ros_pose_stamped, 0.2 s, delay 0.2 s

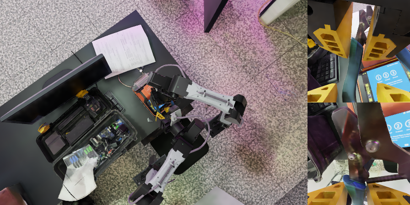R 270 15 213, 1 43 -90, -24 -88 -42, 17. L 217 21 208, 93 5 -37, -8 -94 -33, 38. Camera 168 108 1429, 9 -7 -99, -59 -81 0
right_pose: {position: {x: 0.2700, y: 0.0147, z: 0.2125}, orientation: {x: -0.968, y: 0.120, z: 0.024, w: 0.218}}
right_gripper: {position: 0.0170}
left_pose: {position: {x: 0.2169, y: 0.0210, z: 0.2080}, orientation: {x: -0.818, y: 0.127, z: -0.549, w: 0.115}}
left_gripper: {position: 0.0376}

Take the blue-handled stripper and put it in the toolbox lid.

right_gripper: {position: 0.0000}
left_pose: {position: {x: 0.2249, y: 0.0290, z: 0.1973}, orientation: {x: -0.819, y: 0.137, z: -0.541, w: 0.136}}
left_gripper: {position: 0.0370}
